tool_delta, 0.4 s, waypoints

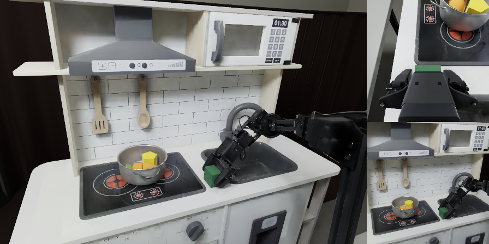R 88 334 485, -61 75 -25, -37 0 93, 50. Camera 355, 2 38 93, 100 -4 0

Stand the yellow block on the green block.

R523502479497499505501
